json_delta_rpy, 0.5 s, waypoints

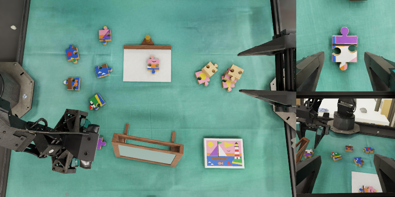R -3 -177 269, -2 100 -5, 99 3 16, 65. L -138 173 48, -6 -38 -92, -99 15 0, 48. Camera -133 8 664, 19 1 -98, 1 -100 0

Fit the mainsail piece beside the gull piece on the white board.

{"right": {"position": {"x": 0.0, "y": 0.1, "z": 0.0}}, "left": {"position": {"x": -3.3, "y": -11.3, "z": -23.4}, "rotation": {"roll": -0.1, "pitch": -0.2, "yaw": -0.5}}}
